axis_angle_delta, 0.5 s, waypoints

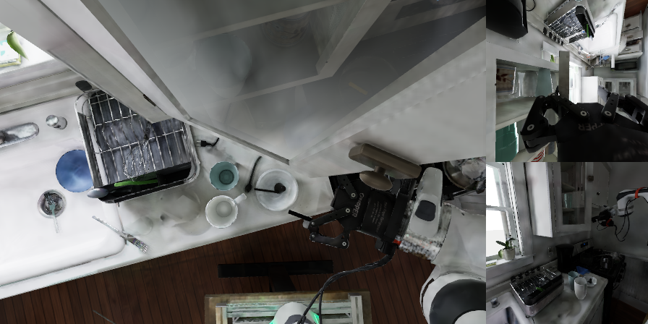R 485 -6 587, 48 80 -35, -86 51 -2, 89. Camera 499 82 1164, 7 -1 -100, -18 -98 -1

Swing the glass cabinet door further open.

position: -7.6 6.0 0.9; rotation: -0.64 0.77 0.01 3.5
